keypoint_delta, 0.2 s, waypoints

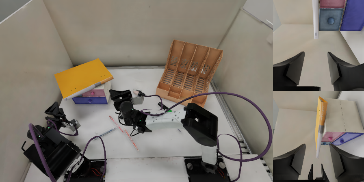R -123 587 443, -34 8 94, 16 99 -3, 56. L -417 624 386, 18 1 98, 0 100 -1, 56. Camera 795, 0 78 62, 100 0 0

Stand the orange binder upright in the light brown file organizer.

R479489483516489502491482504 L500500500500495500500504500
